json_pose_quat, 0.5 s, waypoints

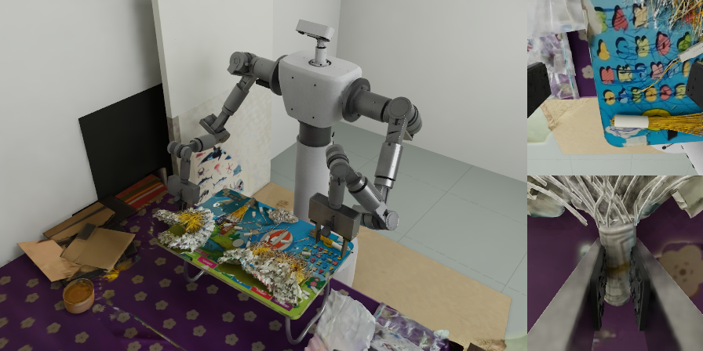R 450 -419 38, 23 2 -97, 8 -100 -1, 12. L 476 428 378, -1 -2 -100, 3 -100 1, 94. Camera 1498 1049 1466, -61 -55 -56, -67 74 0
{"right": {"position": [0.450, -0.419, 0.038], "rotation": [0.007, -0.993, -0.040, -0.115], "gripper": 0.012}, "left": {"position": [0.476, 0.428, 0.378], "rotation": [0.007, 1.000, 0.013, -0.006], "gripper": 0.094}}

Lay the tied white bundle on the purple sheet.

{"right": {"position": [0.449, -0.419, 0.028], "rotation": [0.008, -0.993, -0.040, -0.108], "gripper": 0.000}, "left": {"gripper": 0.087}}
